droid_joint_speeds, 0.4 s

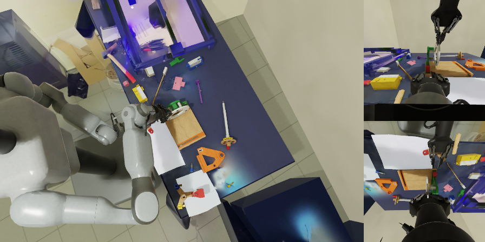R joints 13 65 -62 101 -50 11 -75, 538 34 161, 52 9 -85, -12 99 3, 8. L joints 64 -70 21 -95 -23 -1 -57, 461 76 45, 95 11 -29, 12 -99 0, 27. Camera 461 -308 1344, 9 23 -97, 93 -36 0

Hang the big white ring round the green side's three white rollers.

[0.06, 0.02, -0.07, -0.01, 0.04, -0.04, 0.03, 1.00, 0.00, 0.00, 0.00, 0.00, 0.00, 0.00, 0.00, 0.71]
